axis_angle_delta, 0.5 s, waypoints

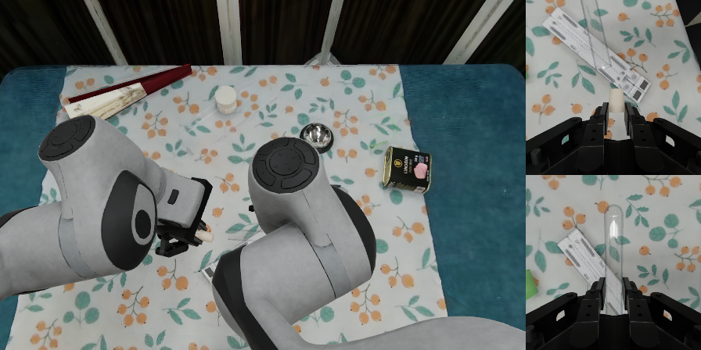R 377 -66 152, 0 -8 -100, -100 3 0, 19. L 379 102 151, -9 -29 -95, -97 26 1, 19. Camera 220 -16 825, 38 0 -92, 3 -100 1

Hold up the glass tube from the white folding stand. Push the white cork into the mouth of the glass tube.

right position: 0.0 0.3 0.0; rotation: 0.00 0.14 0.99 3.9; gripper: 0.0
left position: -0.8 -1.1 0.3; rotation: -0.06 -0.02 1.00 17.7; gripper: 0.0
